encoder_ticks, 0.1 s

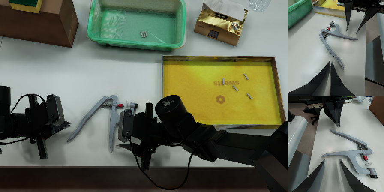R joints 43 105 41 20 -32 -28, 233 43 27, 7 82 -57, 100 -9 0, 35. L joints 4 87 35 -21 49 72, 266 192 32, 22 -73 -64, -96 -28 -2, 0. Camera 3 3 850, 39 -2 -92, 0 -100 2
2532,3247,2512,2271,1680,1729,35,2096,3033,2445,1806,2600,2868,0

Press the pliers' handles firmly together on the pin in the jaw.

2541,3280,2515,2303,1687,1736,35,2079,3071,2428,1861,2604,2866,0
